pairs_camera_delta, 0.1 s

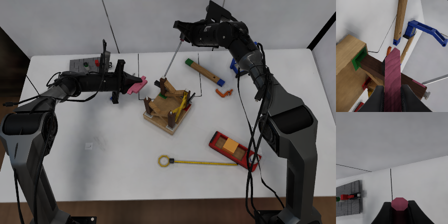R 57 -247 805, -47 -24 85, 82 24 52, 13. L -105 -104 868, 88 -7 48, 25 -77 -58, 13. Camera 861, -2 -43 -90

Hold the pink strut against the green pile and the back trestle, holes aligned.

R: position x=-1 y=+3 z=+2 rotation rx=+0.1 ry=+0.1 rz=-0.4 grip=-13 | L: position x=+0 y=+0 z=+0 rotation rx=+0.0 ry=+0.0 rz=+0.1 grip=-13
